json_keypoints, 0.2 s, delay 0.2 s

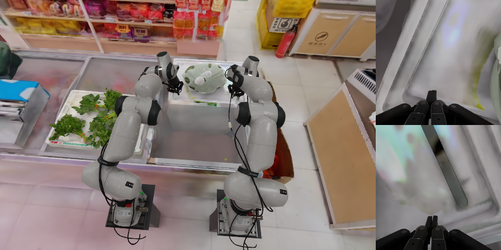R 750 -309 58, -6 16 -98, -45 -89 -12, 5. L 750 96 60, -6 -26 -96, 44 -87 21, 3. Camera -200 -21 1226, 50 2 -86, 7 -100 2
{"right": {"points": [757.4, -328.1, 176.7, 755.9, -297.5, 60.0, 744.7, -319.6, 57.0]}, "left": {"points": [756.9, 127.1, 175.6, 754.6, 86.0, 62.3, 744.5, 105.8, 57.6]}}

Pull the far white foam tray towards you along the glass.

{"right": {"points": [744.3, -327.0, 162.3, 743.2, -297.6, 45.4, 732.1, -319.6, 42.6]}, "left": {"points": [743.7, 127.4, 160.9, 745.0, 79.6, 49.2, 727.8, 113.2, 41.3]}}
